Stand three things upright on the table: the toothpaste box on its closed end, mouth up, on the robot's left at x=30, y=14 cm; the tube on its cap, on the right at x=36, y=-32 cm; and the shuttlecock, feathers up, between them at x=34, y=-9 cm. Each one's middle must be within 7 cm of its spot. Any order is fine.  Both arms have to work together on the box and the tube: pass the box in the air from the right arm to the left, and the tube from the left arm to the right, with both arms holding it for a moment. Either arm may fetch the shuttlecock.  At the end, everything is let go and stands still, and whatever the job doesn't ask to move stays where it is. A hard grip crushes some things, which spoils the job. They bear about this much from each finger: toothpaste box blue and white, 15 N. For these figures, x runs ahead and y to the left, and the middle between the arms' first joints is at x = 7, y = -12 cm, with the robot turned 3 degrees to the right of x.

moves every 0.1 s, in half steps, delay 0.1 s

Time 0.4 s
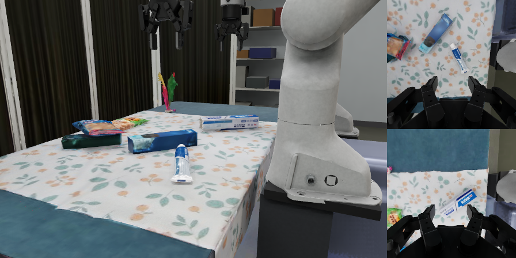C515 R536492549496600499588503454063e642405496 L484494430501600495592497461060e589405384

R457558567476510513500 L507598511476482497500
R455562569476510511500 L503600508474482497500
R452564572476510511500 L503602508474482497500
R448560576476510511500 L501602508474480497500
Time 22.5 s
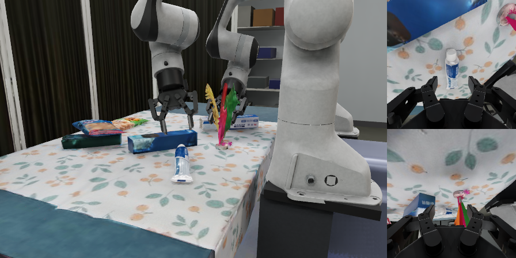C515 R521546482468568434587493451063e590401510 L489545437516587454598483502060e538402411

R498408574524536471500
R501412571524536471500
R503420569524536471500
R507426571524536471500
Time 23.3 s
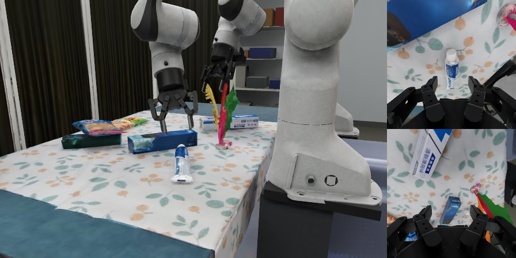C515 R516526502474590465561487422084e620399500 L489545437516587454598483502060e538402411

R555484560525538467500
R561490559527538467500
R563492559527538467500
R565490561529540467500
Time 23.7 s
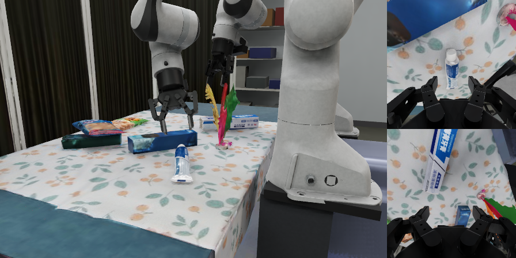C515 R521524510484596479545488411085e625401493 L489545437516587454598483502060e538402411

R563494561529540467500e524526425
R561496561529538467500e511524429
R553514556526534471500
R546530550524530475500
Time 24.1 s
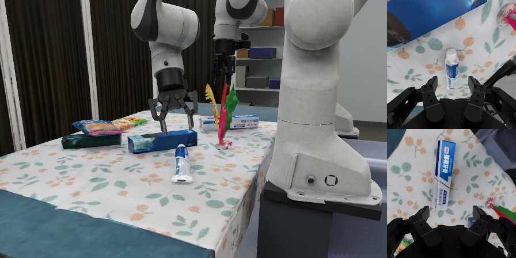C515 R528525517497600494526495404085e625403485 L489545437516587454598483502060e538402411

R537548539519524480500
R533560529512518483500
R525566522508512487500
R520558519505510491500
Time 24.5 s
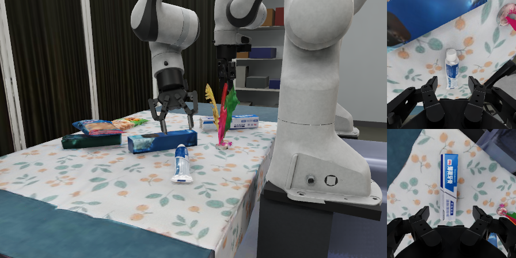C515 R531530520502600499520499402085e621403484 L489545437516587454598483502060e538402411

R516552514503508492500
R512544514503506494500
R513540512505506495500
R513536512505506495500
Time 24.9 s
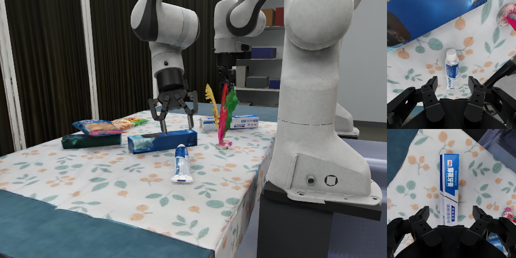C515 R531537520503600499519499402085e615401487 L489545437516587454598483502060e538402411

R515534512505506495500
R515530512505506495500
R513530512503504494500
R513528512503504494500
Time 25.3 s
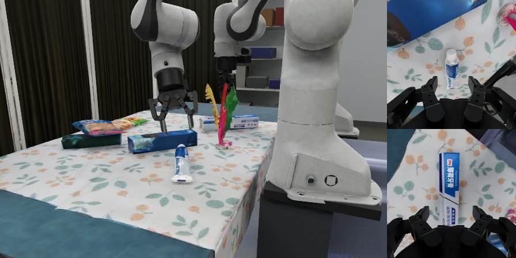C515 R531539520503600500519499402085e612400489 L489545437516587454598483502060e538402411

R513524512503504496500
R513520512503506496500
R513516512504506497500
R513512512505506495500
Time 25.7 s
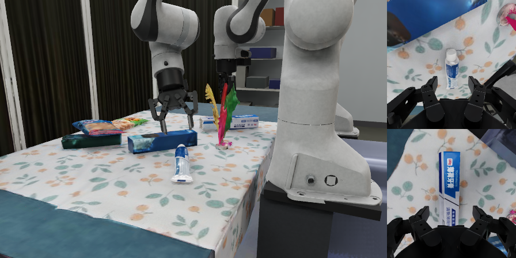C515 R531541520503600499519499402085e610400490 L489545437516587454598483502060e538402411

R513512512505504495500
R513512512504504497500
R513510512503504496500
R513510512503506496500
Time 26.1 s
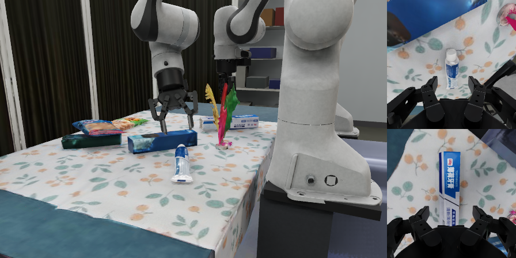C515 R531541520503600500519499402085e610400491 L489545437516587454598483502060e538402411

R513510510503506496500
R513510510503506496500
R513510510503506496500
R513510510503506496500
R513510510503506496500
R511510510503504496500
R507508509
R503506504
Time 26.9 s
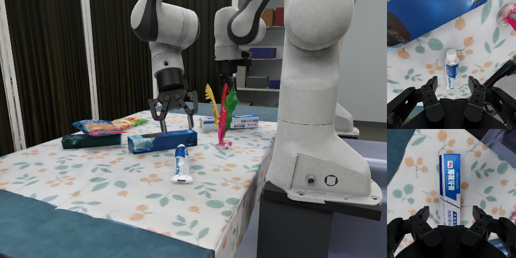C515 R533542521505600500517500401085e610400491 L489545437516587454598483502060e538402411

R501504504
hold
hold
hold
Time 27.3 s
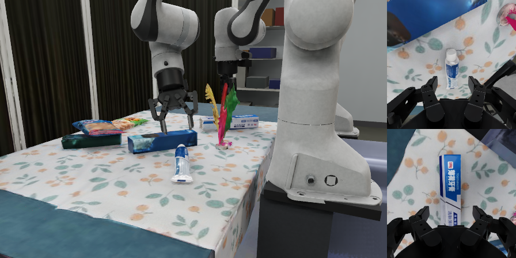C515 R533542522505600500516500401085e609400491 L489545437516587454598483502060e538402411

R500504502
R500506502
R502518500
R502528500
R504548501
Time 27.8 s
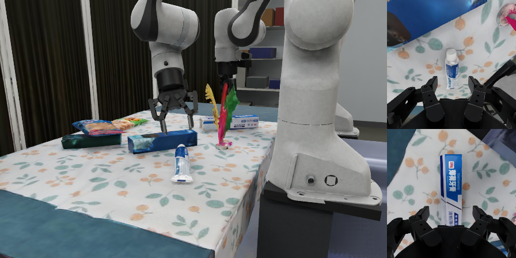C515 R533544522504600501516501401085e606399494 L489545437516587454598483502060e538402411

R504560499
R503552494
R501550492
R499542494
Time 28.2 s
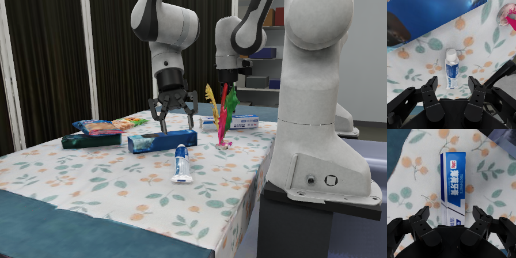C515 R534551523505600502517501401085e599399500 L489545437516587454598483502060e538402411

R499538496
R499534496
R501528496
R501524496
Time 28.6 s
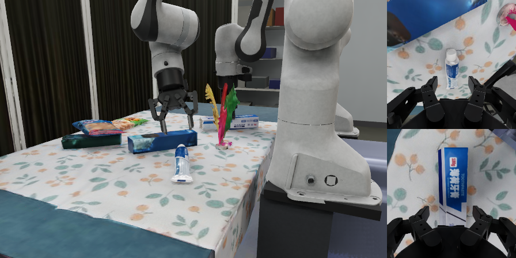C515 R534556523505600502517501401085e593400508 L489545437516587454598483502060e538402411

R501522496
R501522496
R498516498
R498512500
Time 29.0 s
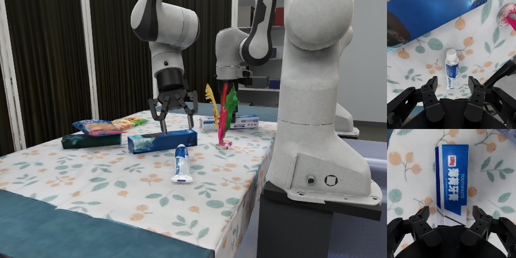C515 R534559522504600502517501401085e590401515 L489545437516587454598483502060e538402411

R496510503
R495504507
R493502507
R493500505
